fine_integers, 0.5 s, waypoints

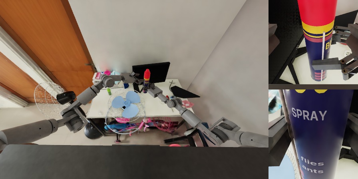R 763 -103 236, 85 46 -26, 48 -88 0, 54. L 736 -48 353, 49 -76 -42, -85 -52 -5, 73. Base. Camera 106 2 929, 64 2 -76, 1 -100 -1
76258,-10287,23552,-22117,-5647,-16939,5371,73610,-4814,35274,19889,-11594,13026,7339,0,0,0

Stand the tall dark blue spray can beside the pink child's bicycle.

73734,-14968,15936,-22639,-4649,-17315,1278,73611,-4799,35274,19899,-11566,13016,7396,0,0,-2
